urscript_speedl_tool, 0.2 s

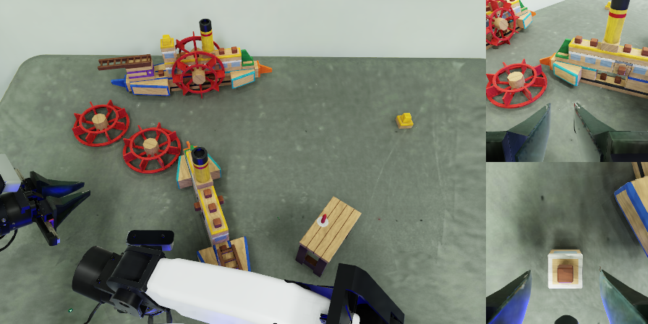R -128 664 195, -1 96 26, 100 1 0, 56. L -278 560 341, 71 40 59, 64 0 -77, 19. Camera 708, 0 81 58, 100 0 0

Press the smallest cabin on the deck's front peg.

speedl(in_tool([0.000, 0.002, 0.032, 0.00, 0.00, 0.00]), a=5) # right
rq_move(88) # right
speedl(in_tool([0.000, 0.000, 0.000, 0.00, 0.00, 0.00]), a=5) # left
rq_move(199) # left
